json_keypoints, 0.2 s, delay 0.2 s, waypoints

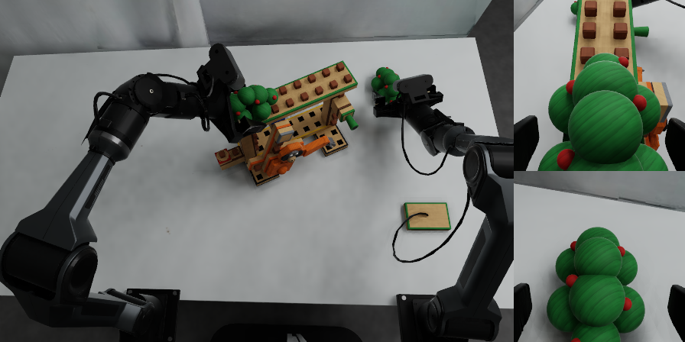R 539 -283 51, 85 20 -49, 23 -97 1, 99. L 372 69 265, 30 -65 -70, -91 -42 0, 91. Camera -2 -2 869, 37 8 -93, 2 -100 -8
{"right": {"points": [437.6, -306.9, 109.8, 525.4, -225.0, 50.4, 553.3, -340.7, 51.5]}, "left": {"points": [335.9, 147.4, 349.1, 321.1, 46.1, 265.3, 422.3, 92.8, 265.2]}}

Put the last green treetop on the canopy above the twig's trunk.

{"right": {"points": [453.8, -300.9, 95.6, 541.0, -218.9, 35.1, 568.9, -335.4, 36.1]}, "left": {"points": [335.4, 147.5, 347.9, 320.1, 45.6, 264.1, 423.8, 93.2, 264.9]}}
